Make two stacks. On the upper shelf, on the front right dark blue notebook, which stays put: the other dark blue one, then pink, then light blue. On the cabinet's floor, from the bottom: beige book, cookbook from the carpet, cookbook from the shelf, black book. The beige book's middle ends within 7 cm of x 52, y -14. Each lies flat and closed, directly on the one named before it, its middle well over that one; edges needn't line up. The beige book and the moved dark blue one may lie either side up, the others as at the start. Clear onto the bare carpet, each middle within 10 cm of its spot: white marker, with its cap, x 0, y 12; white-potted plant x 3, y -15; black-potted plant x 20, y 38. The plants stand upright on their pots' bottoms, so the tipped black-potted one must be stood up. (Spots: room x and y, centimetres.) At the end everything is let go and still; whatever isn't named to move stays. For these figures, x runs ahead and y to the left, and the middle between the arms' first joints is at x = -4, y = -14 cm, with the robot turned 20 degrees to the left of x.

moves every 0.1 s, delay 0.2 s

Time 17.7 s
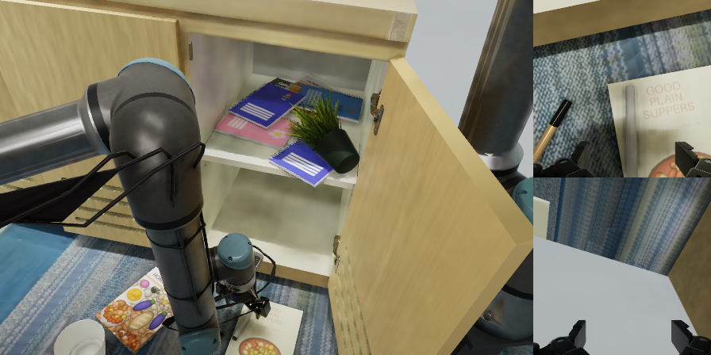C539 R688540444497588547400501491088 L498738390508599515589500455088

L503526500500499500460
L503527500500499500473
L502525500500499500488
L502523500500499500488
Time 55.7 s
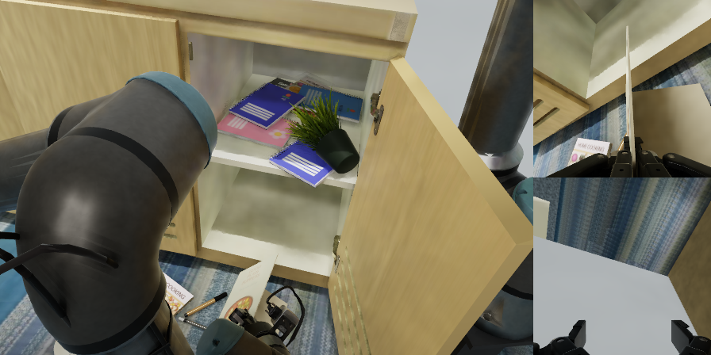C539 R688540444497588547400501491088 L499705369476557578573564476003

L548440471504511511497
L548448471504510510497
L542458475504509509497
L536465479504509507497
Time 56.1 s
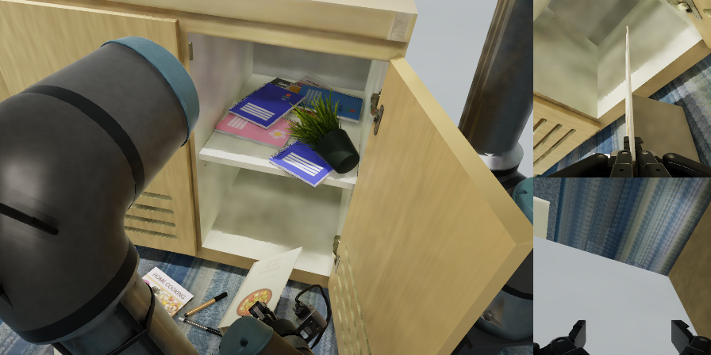C539 R688540444497588547400501491088 L509689363478553582565571472003

L522467486503510505497
L511467491503511503497
L493462500502515501497
L479458507502518500497
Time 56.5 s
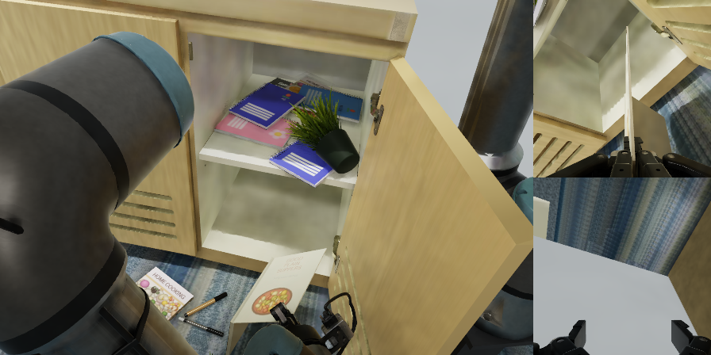C539 R688540444497588547400501491088 L517680358481549585557576470003

L464453517502522499497
L454449525501526499497
L453451534502529501497
L456454541503531502497
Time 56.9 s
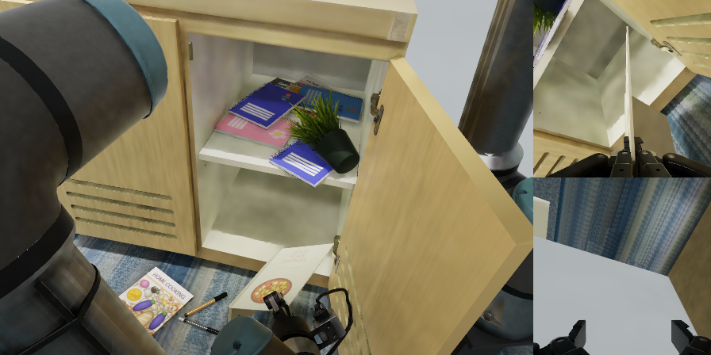C539 R688540444497588547400501491088 L514671359493547588552577463003

L466462548506532505497
L475470553509532508497
L485480555511530509497
L490487548511525508497
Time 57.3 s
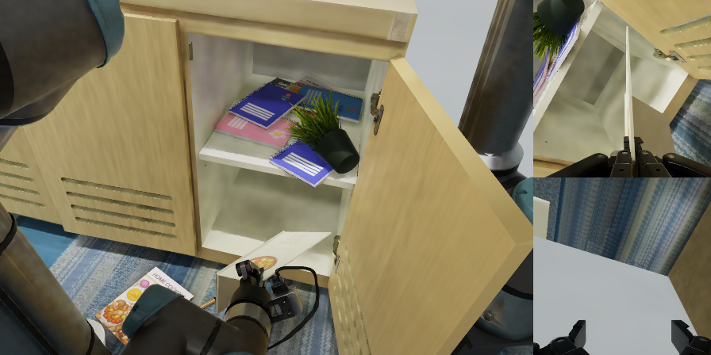C539 R688540444497588547400501491088 L504661368515546588540578452003

L494493550512525508497
L495495542511520507497
L498503547512521506497
L498504539511517504497
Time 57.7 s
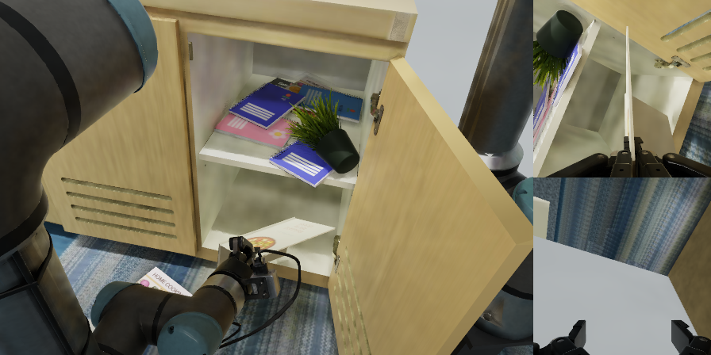C539 R688540444497588547400501491088 L502658378530541586524584451003

L502511546513520504497
L505517553515522503497
L508524561516524503497
L509524563515522501497
